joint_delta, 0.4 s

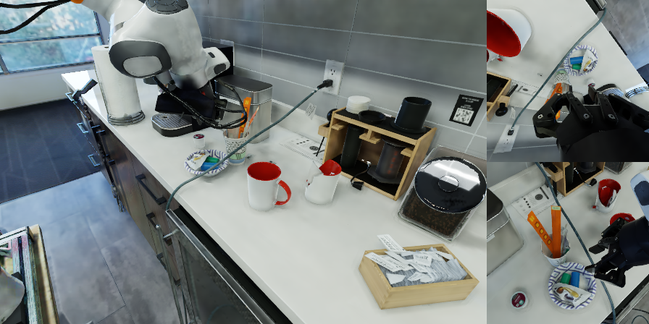R joints 11 -4 -13 -130 34 145 -65, 599 21 198, 38 32 -87, -61 80 3, 45. Camera 249 -593 507, 52 66 -54, 79 -61 0

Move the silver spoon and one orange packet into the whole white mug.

R496561484567600465351492
